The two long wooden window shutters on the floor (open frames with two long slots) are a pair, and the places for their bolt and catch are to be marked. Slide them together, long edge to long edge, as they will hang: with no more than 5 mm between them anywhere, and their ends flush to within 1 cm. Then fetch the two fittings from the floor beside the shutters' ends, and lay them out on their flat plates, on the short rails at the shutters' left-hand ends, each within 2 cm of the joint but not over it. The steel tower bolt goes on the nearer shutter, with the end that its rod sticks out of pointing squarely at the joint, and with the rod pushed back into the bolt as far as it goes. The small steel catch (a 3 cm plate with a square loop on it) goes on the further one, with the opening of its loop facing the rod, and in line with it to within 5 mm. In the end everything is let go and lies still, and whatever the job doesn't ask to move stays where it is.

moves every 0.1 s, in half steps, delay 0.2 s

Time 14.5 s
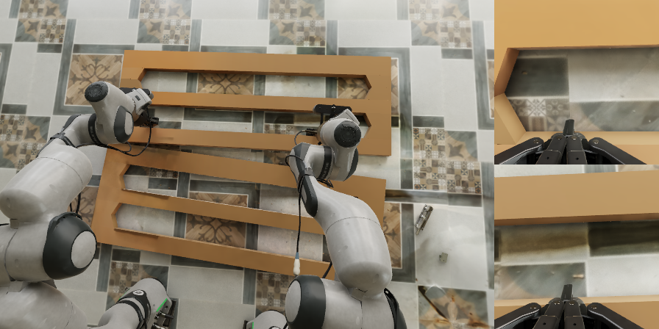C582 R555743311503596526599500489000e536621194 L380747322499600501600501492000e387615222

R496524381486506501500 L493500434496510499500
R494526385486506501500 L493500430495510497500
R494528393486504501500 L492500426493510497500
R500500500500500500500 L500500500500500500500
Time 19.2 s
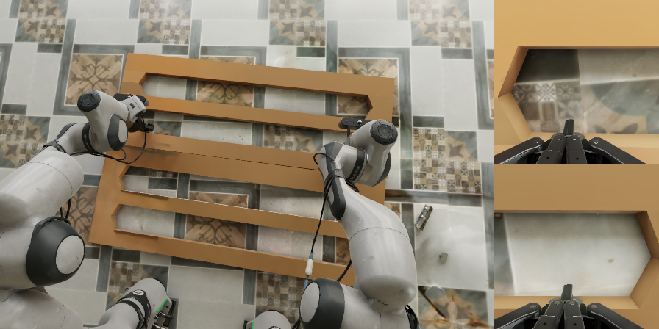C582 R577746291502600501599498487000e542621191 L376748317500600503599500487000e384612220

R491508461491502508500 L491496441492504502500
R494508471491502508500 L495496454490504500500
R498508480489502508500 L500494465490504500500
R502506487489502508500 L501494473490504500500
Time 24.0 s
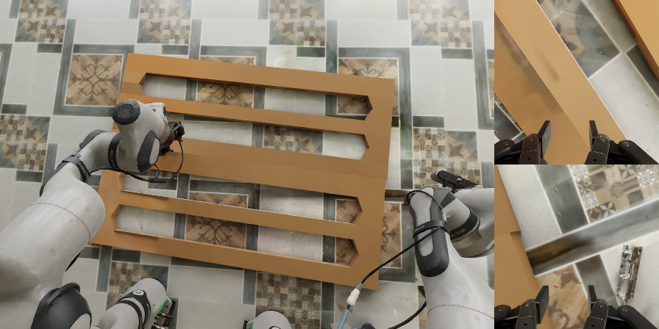C582 R634729239499600497591500458049e557607169 L415725297498600498566503575048e403592201

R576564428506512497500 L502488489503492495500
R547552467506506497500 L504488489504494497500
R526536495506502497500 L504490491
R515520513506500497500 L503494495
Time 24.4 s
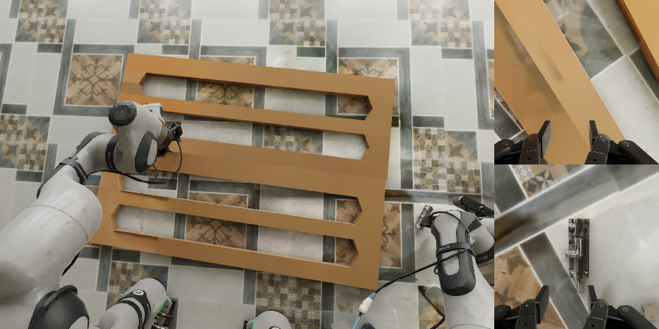C582 R647734222498600498587500450049e562609164 L414725297499600499563501578048e403591200

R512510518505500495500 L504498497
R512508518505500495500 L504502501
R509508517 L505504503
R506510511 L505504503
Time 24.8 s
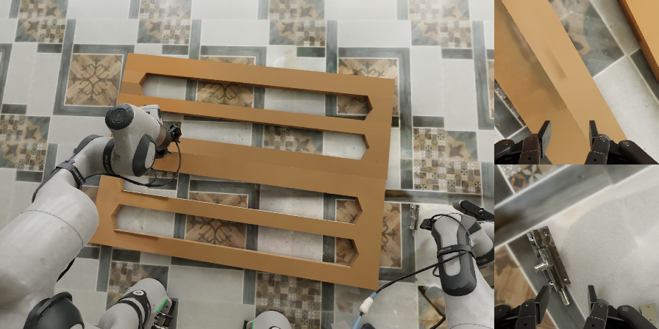C582 R649736220498600498586501450049e564610164 L414723295500600500562500579048e402590198

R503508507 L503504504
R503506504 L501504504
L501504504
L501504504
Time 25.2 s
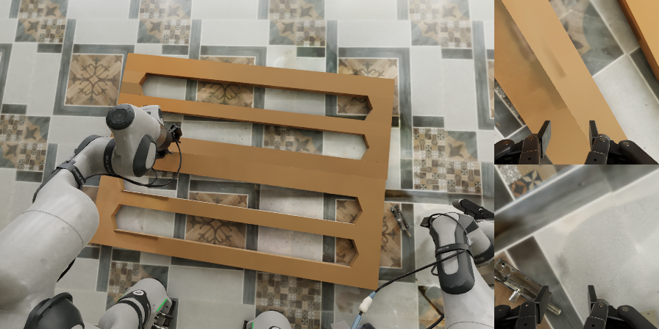C582 R650737222500600500587500450049e564611164 L415723295500600500562500579048e402590198

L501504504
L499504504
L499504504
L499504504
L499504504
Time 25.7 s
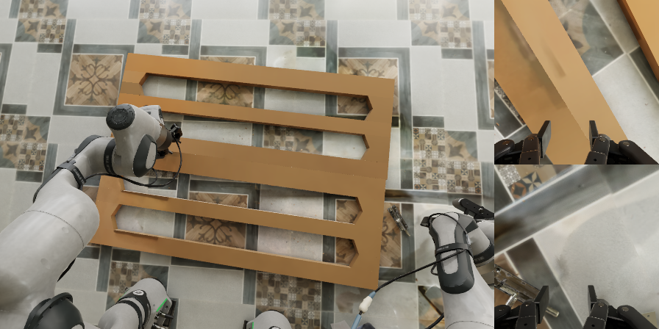C582 R650737222500600500587500450049e564611164 L415723295500600500562500579048e402590198

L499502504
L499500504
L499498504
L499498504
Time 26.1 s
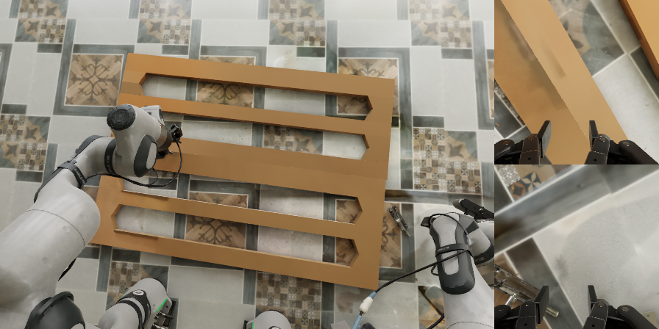C582 R650737222500600500587500450048e564611164 L415724295500600500562500579048e403590198

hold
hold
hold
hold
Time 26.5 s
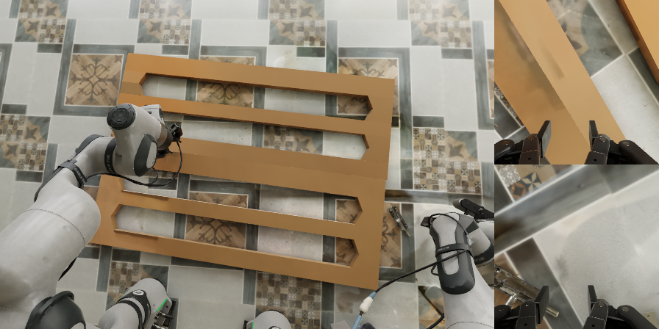C582 R650737222500600500587500450048e564611164 L415724296500600501562500579048e403590198

hold
R498486498
R498472498
R483460497498480500500
R469448496498462502500
R453452491498436502500
R444462482496420501500
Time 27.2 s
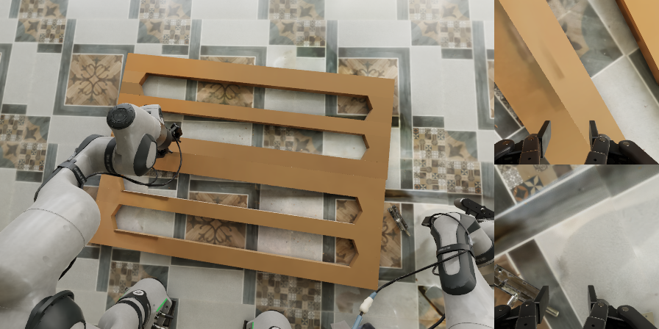C582 R650735223500600501588500453048e564610163 L415724296500600501562500579048e403590199

R438482473496412499500
R435498470496408499500
R434518472496406499500
R432530474497404496500
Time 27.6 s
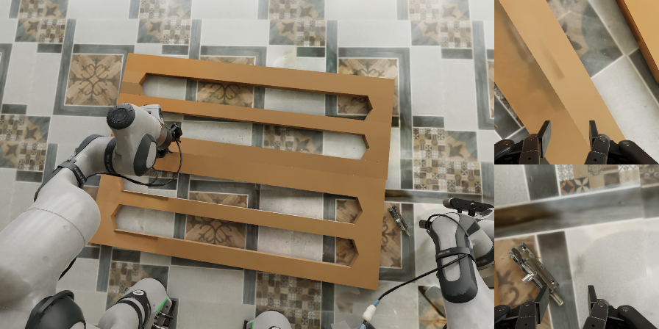C582 R644731224499600501599501487048e562606161 L415724296500600501562500579048e403590199

R443532478499416496500
R451528479499428496500
R470512479499452496500
R482500481499470496500
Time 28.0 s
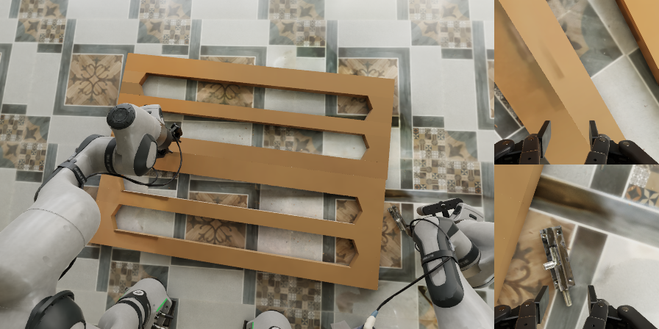C582 R636737223498600500596502529048e561604159 L415724296500600500562500579048e403590199

R493490483499482494500
R495488485499488494500
R495488487499490494500
R495490487499492496500
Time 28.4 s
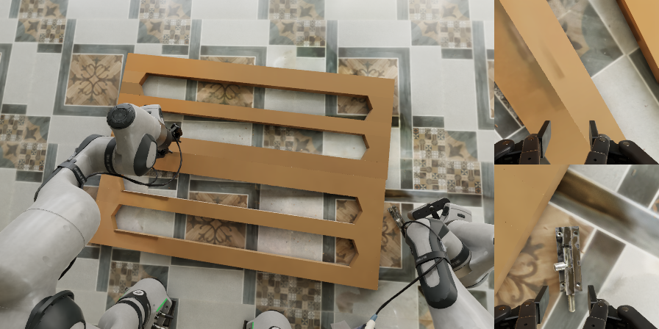C582 R633739222498600500591502542048e561604158 L415724296500600500562500579048e403590199

R494492489499494496500
R496494491
R497496494
hold
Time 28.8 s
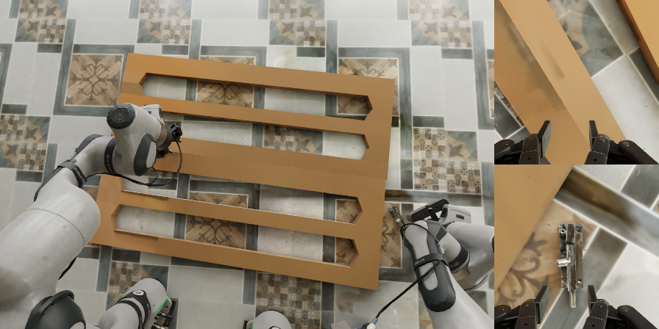C582 R633737221500600500589501545048e560602158 L415724296500600500562500579048e403590199

hold
R502502502
R503502504
R503502504
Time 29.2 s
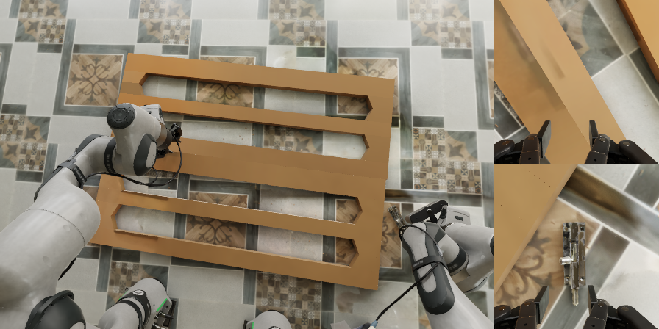C582 R632737220500600500589500545048e560602157 L415724296500600500562500579048e403590199

R503502504
R503502504
R503502504
R503502504
R505522505
R507542507
R507556507
R507564507500498500500
R509554506
R513542506
R515526505
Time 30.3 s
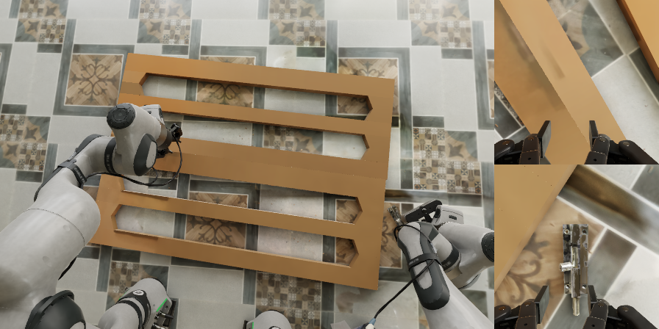C582 R631743221500600500589500546048e562604158 L415724296500600500562500579048e403590199

R517514503
R515508503
R515506501
R513506502
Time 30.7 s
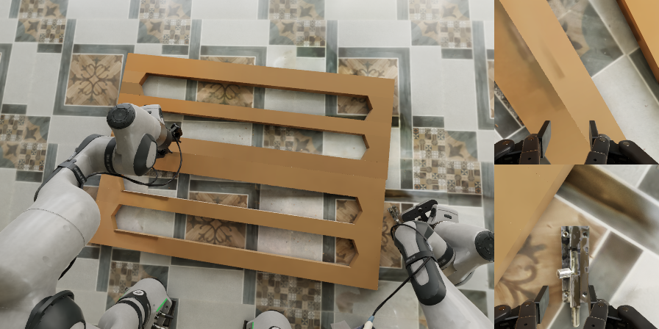C582 R631746221499600501589500546048e563606159 L415724296500600500562500579048e403590199

R512508500
R510508500498502500460
R506508501498500500460
R502504502498500500460
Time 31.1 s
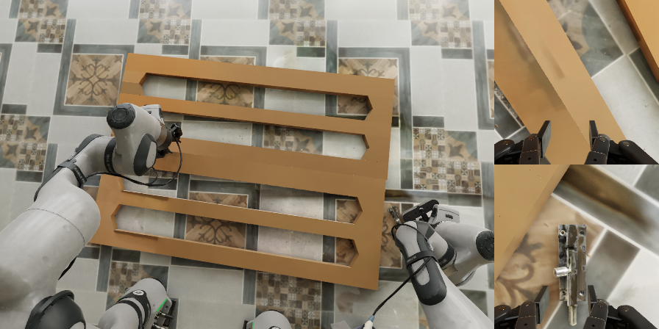C582 R633746221500600501589500546046e563607159 L415724296500600500562500579048e403590199

R498502502498500500466
R498498500498500500476
R498496498498500500487
R497482496500502502488
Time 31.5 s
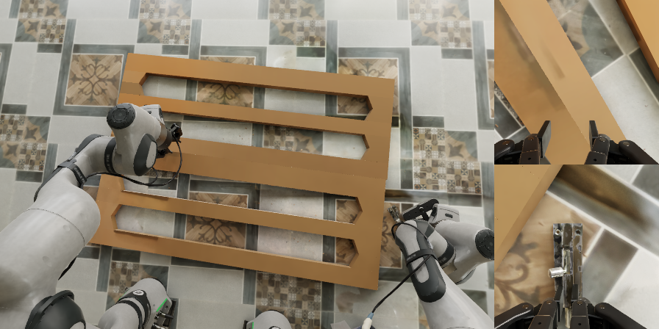C582 R633748222500600500589500546013e564608160 L415724296500600500562500579048e403590199

R497468496500502502488
R498444500500502502488
R496422503500504502490
R492416514500536502490
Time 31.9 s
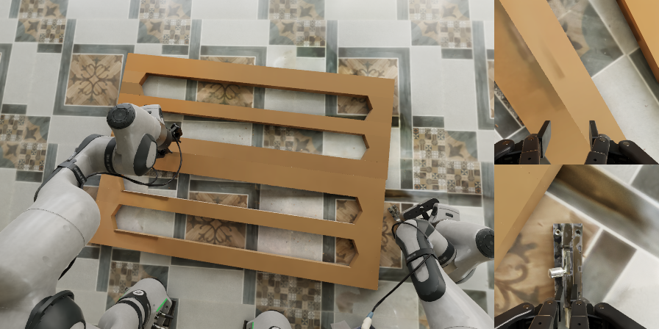C582 R634747222500600500589500546012e564608160 L415724296500600500562500579048e403590199

R486418525500568502490
R483428540502592502490
R483438548502604502490
R485448552503608504490
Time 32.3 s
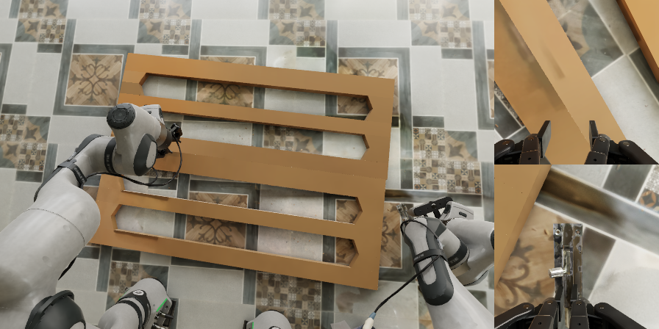C582 R635738224501600499596499529012e561605160 L415724296500600500562500579048e403590199

R489454551503610504490
R493464546503612504490
R496474542503612504490
R496490542503612504490
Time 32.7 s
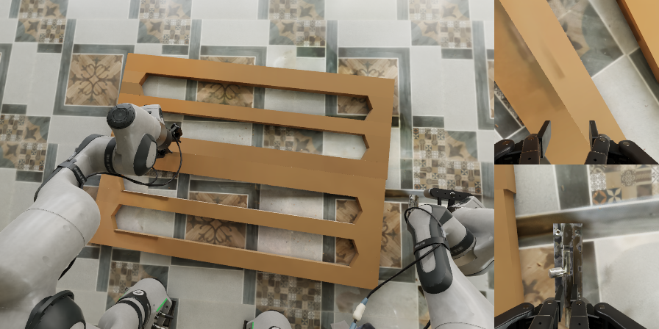C582 R634731232501600499597498477012e556603165 L415724296500600500562500579048e403590199

R496504545503612504490
R498520553503614504490
R499532561503614504490
R500536563503612504490
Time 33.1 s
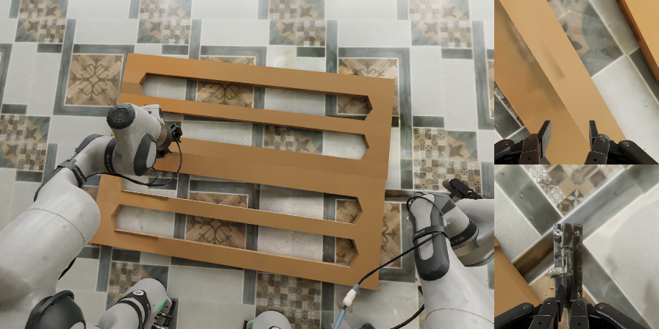C582 R634729238501600499570498428012e554605170 L415724296500600500562500579048e403590199

R501538561503612504490
R500542553503604504490
R496544545503596504490
R488550533503566504490
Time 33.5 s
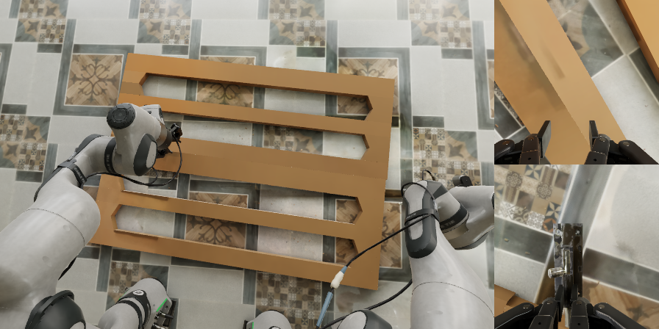C582 R633734246501600499521499402012e553611177 L415724296500600500562500579048e403590199

R480556524501540504490
R472548515503522504490
R468538514504514501490
R465520511504510501490
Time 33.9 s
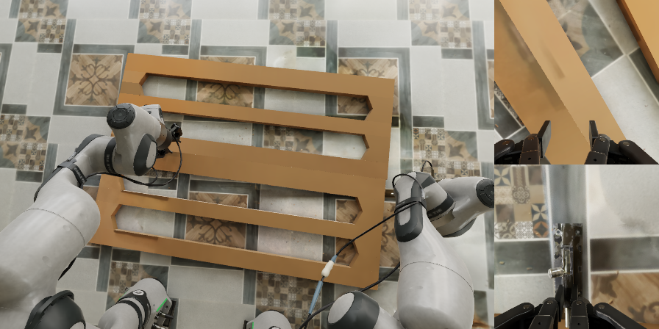C582 R631742251501600498491498400012e552617182 L415724296500600500562500579048e403590198

R461508508504508501490
R456500502504506501490
R453498499506506501490
R454494495505506503490
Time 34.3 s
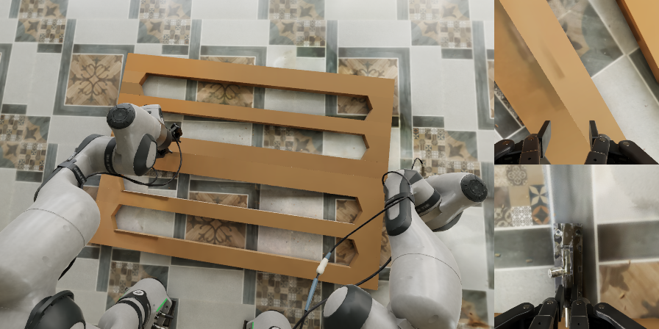C582 R626746254501600498489498401012e551619184 L415724296500600500562500579048e402590198

R454490493505508503490
R464488491505508503490
R473486489505508503490
R479486488505506503490
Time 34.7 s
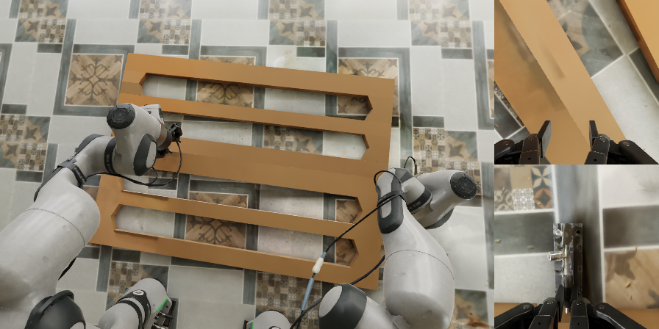C582 R622747255501600497489498401012e549618185 L415724296500600500562500579048e402590198

R483488487507506503490
R483488487507506503490
R483488487505506503490
R483490487503504504490
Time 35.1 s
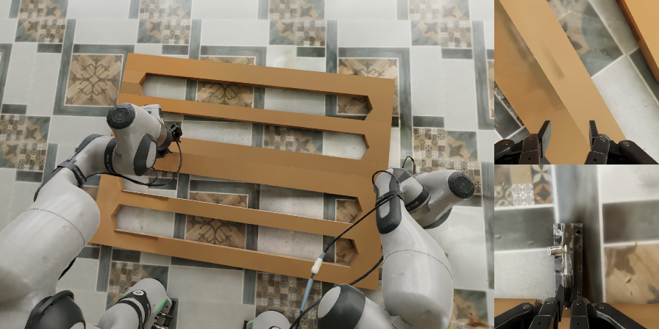C582 R621747255501600498488498401012e548617185 L415724296500600500562500579048e402590198

R484494489
R484500491
R485504495
R485506499
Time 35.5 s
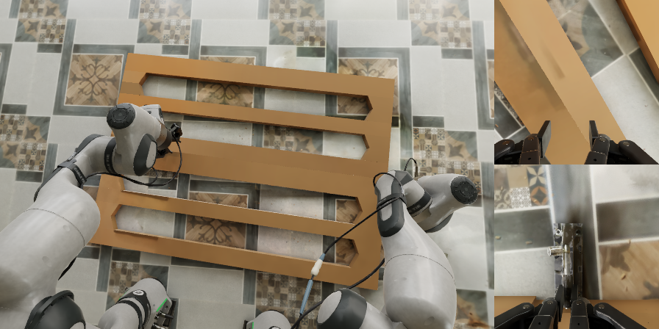C582 R621745254501600500486500401012e547615184 L415724296500600500562500579048e402590198

R485506499
R485506499
R485506499
R485506499
R485506499
R486506501
R486506501
R486506501
R494496499
R502486498
R517466495
R531446494
R507422503498502502490
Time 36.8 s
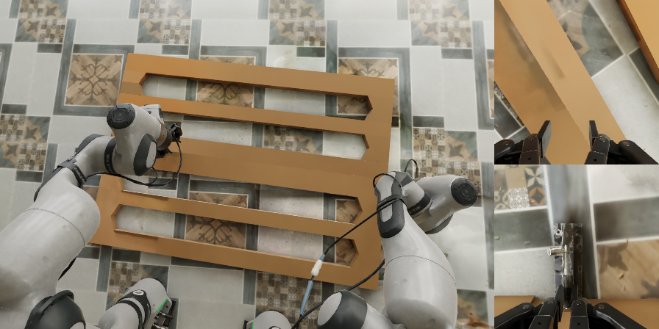C582 R621744253501600500485500401012e547613183 L415724296500600500562500579048e402590198

R484404513500508500490
R432414527502512498490
R388432532499518496490
R355460532499520496490
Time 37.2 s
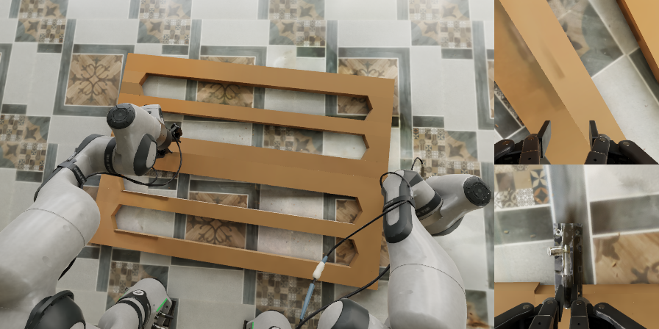C582 R618735254498600500484500401012e545609181 L415724296500600500562500579048e402590198

R345478532497522494490
R349488531498524492490
R360492533500524490490
R366490534502524489490
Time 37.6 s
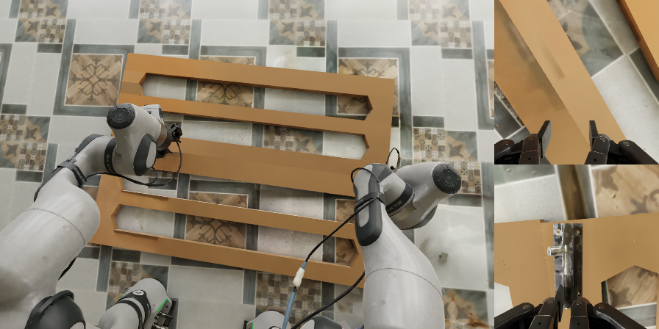C582 R592729260496600499477498403012e534600180 L415724296500600500562500579048e402590198

R371488537502524489490
R371486541504524489490
R373486547504524489490
R371486551504524489490
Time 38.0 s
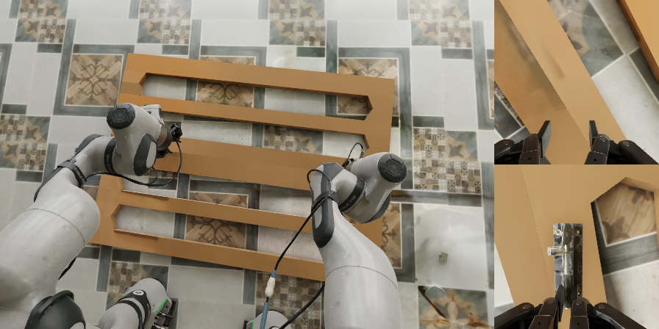C582 R564730265495600498467496406012e522595179 L415724296500600500562500579048e402590198

R370488553504524489490
R369488558504524489490
R369490562506524489490
R368492566506524489490
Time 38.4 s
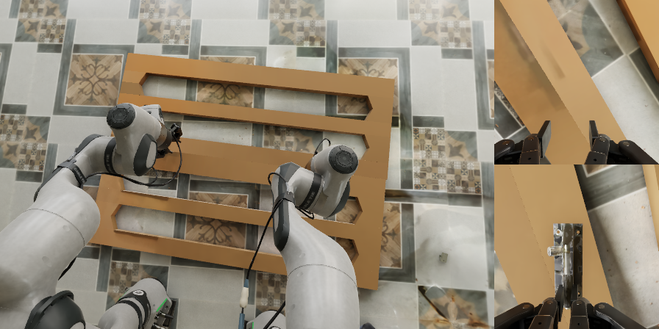C582 R537729269495600497457496410012e512593178 L415724296500600500562500579048e402590198

R366492568506524489490
R368504574506522489490
R369514582506522491490
R394528583506520491490
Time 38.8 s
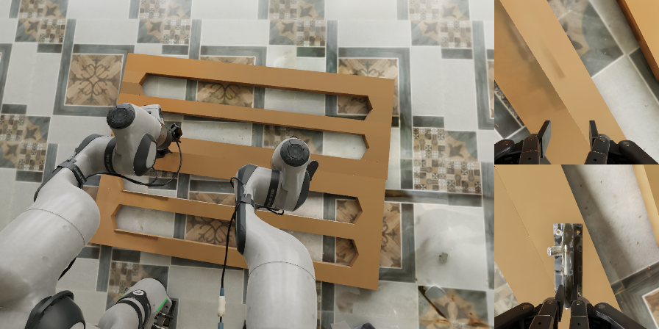C582 R510729273496600497448495415012e503593179 L415724296500600500562500579048e402590198

R418538583506518491490
R464534576506514491490
R499524569506510491490
R521512565507506493490
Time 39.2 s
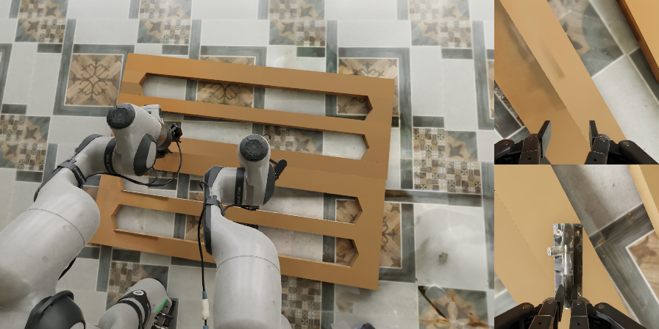C582 R488732276496600497441495419012e495596180 L415724296500600500562500579048e402590198

R528504562507504493490
R527500558507504493490
R527500556507504493490
R524502550507502493490
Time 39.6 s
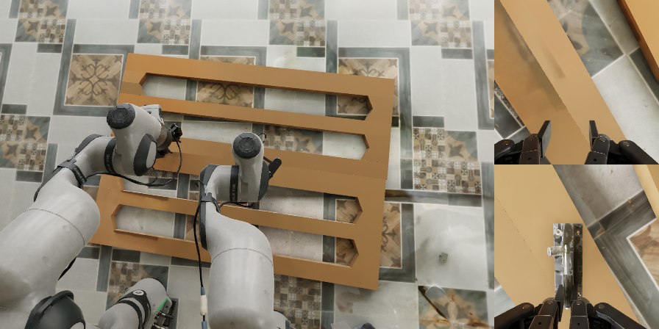C582 R486734277497600497439496421012e494598183 L415724296500600500562500579048e402590198

R514498542505500495490
R504494532
R498490521
R496490509
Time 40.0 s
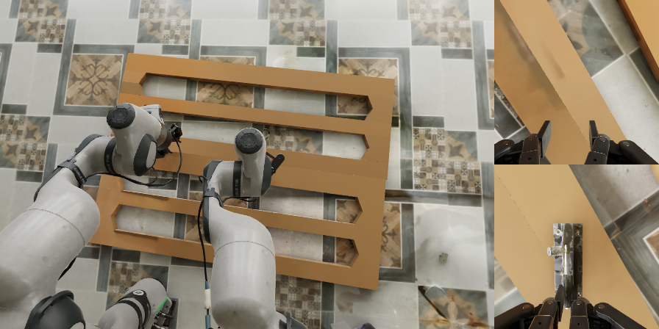C582 R490735282500600498438499421012e494600185 L415724296500600500562500579048e402590198

R498492500
R499496494
R498498492
R498498492
